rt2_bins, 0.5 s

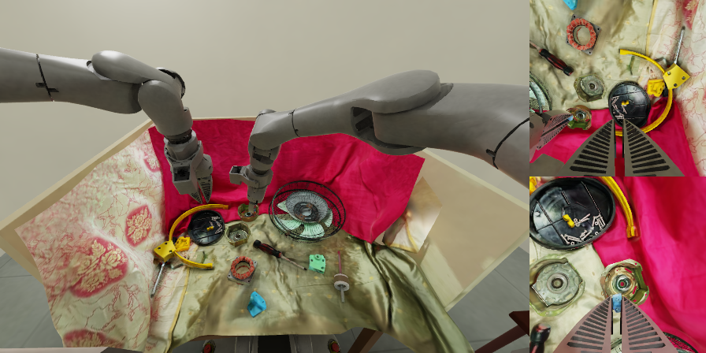R 473 72 80, 28 14 -95, 94 -25 24, 12. L 360 215 225, 28 1 -96, -17 99 -3, 10. Base. Camera -118 25 614, 84 0 -54, -1 -100 0

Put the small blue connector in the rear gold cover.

0 159 144 104 132 122 123 242 128 128 128 128 128 128 232 128 128 128
